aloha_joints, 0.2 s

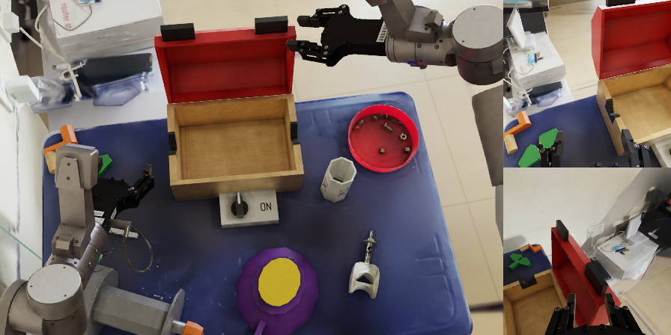R joints 50 29 -26 -65 15 26 60, 630 -128 266, 46 78 -42, 87 -50 1, 37. L joints 2 20 11 -121 -23 53 5, 495 165 162, 82 -27 -49, -30 -95 2, 70. Camera 153 12 988, 36 -5 -93, -14 -99 0
[0.041, 0.347, 0.190, -2.111, -0.407, 0.928, 0.079, 1.00, 0.877, 0.513, -0.446, -1.134, 0.269, 0.461, 1.049, 0.53]

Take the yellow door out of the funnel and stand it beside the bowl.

[0.110, 0.372, 0.210, -2.161, -0.405, 0.876, 0.070, 1.00, 0.789, 0.545, -0.397, -1.242, 0.313, 0.527, 1.010, 0.55]
